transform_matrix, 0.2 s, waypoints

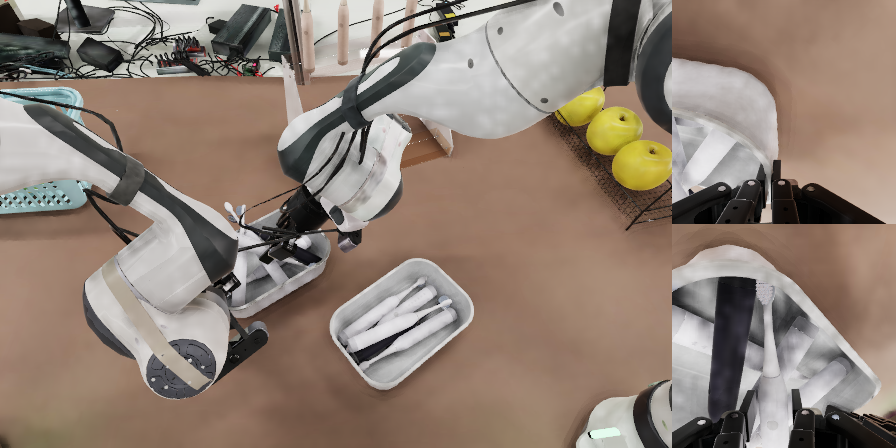R 342 49 73, -15 62 -77, -97 7 25, 32. L 266 153 62, 65 18 -73, -52 81 -27, 7. Camera -111 -69 769, 59 -1 -80, -2 -100 0
right matrix: -0.209 -0.966 -0.154 0.342 -0.782 0.071 0.619 0.049 -0.587 0.250 -0.770 0.073; gripper: 0.032
left matrix: -0.544 -0.525 0.654 0.266 -0.560 0.808 0.183 0.153 -0.625 -0.267 -0.734 0.062; gripper: 0.007

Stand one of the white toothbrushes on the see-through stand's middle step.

right matrix: -0.212 -0.965 -0.154 0.343 -0.790 0.076 0.609 0.049 -0.575 0.251 -0.778 0.071; gripper: 0.029
left matrix: -0.544 -0.526 0.654 0.266 -0.561 0.808 0.183 0.153 -0.624 -0.267 -0.734 0.062; gripper: 0.000
